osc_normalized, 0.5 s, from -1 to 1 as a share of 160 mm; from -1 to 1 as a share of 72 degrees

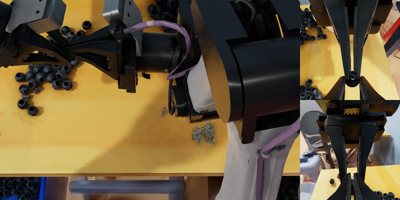R 273 32 169, 6 100 0, 100 -6 -2, 3. L 274 55 156, -6 -78 -62, -100 7 1, 16. Camera -150 -74 755, 50 0 -87, 0 -100 0

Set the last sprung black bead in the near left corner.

[0.002, -0.004, -0.001, 0.000, 0.001, -0.007, 0.61, 0.001, 0.002, -0.003, 0.000, 0.000, 0.000, 1.00]
